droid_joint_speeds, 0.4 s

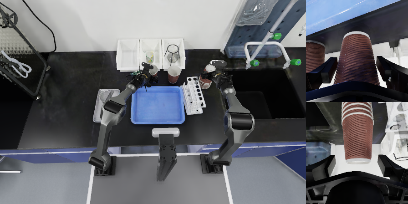R joints -5 102 -71 8 15 -7, 497 -339 183, 76 -6 -64, 8 100 1, 85. L joints -25 133 -102 -1 17 1, 561 41 83, 66 -31 -68, 43 91 0, 75. Camera -144 33 1047, 46 -1 -89, -2 -100 0

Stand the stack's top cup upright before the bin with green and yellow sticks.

[0.01, 0.21, -0.14, 0.01, -0.06, -0.01, 0.00, 0.00, 0.03, 0.02, 0.00, -0.05, 0.00, 0.15]
